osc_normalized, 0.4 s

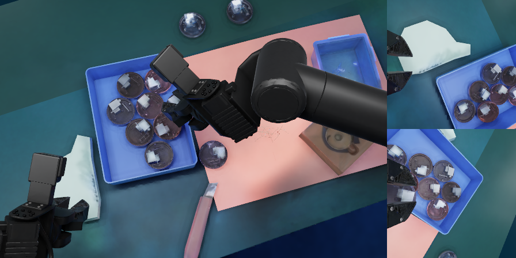R 450 57 151, 33 39 -86, 78 -63 1, 26. L 236 249 141, 33 -6 -94, -17 -98 0, 25. Camera 148 18 1046, 26 0 -97, 1 -100 0

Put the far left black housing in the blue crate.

[-0.444, 0.538, -0.137, -0.011, -0.007, 0.024, 1.00, 0.000, 0.000, 0.000, 0.000, 0.000, 0.000, 0.52]
